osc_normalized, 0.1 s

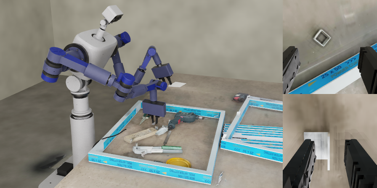R 466 88 22, 1 18 -98, 100 -8 -1, 19. L 450 431 178, 41 15 -90, 88 -34 34, 40. Base. Camera 1033 -1621 871, -34 88 -34, 93 36 0

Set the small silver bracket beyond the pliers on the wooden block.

[0.000, 0.001, -0.007, 0.000, 0.000, 0.000, 0.57, 0.000, 0.000, 0.000, 0.000, 0.000, 0.000, 0.03, 0.000, 0.000, 0.000]
